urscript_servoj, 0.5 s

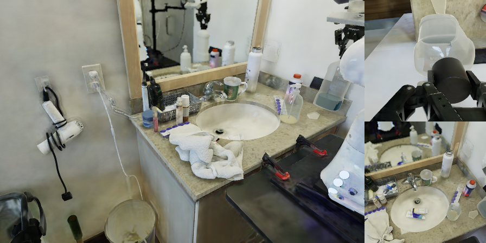R joints -75 -9 20 -134 -7 135 45, 286 -439 286, -2 -20 -98, 99 -12 0, 47. Camera -100 629 505, 72 -46 -52, -54 -84 1
servoj([-1.3051, -0.1544, 0.3508, -2.3447, -0.1186, 2.3546, 0.7869])
rq_move(119)

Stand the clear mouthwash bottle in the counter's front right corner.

servoj([-1.3060, -0.1287, 0.3531, -2.3476, -0.1406, 2.3809, 0.8084])
rq_move(237)
